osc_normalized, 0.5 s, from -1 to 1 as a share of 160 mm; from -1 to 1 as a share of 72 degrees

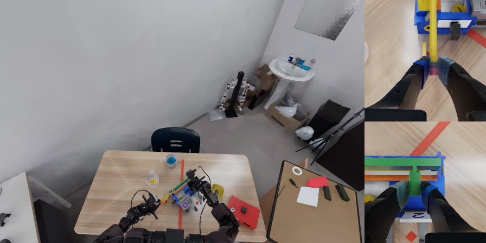R 389 -52 118, 46 40 -79, 66 -75 1, 12. L 261 133 94, 54 -61 -58, -75 -66 0, 8. Camera -66 -15 1238, 67 3 -74, 5 -100 1

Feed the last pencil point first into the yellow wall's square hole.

[0.000, 0.000, 0.000, 0.000, 0.000, 0.000, 1.00, 0.087, -0.097, -0.002, 0.000, 0.000, 0.000, 1.00]
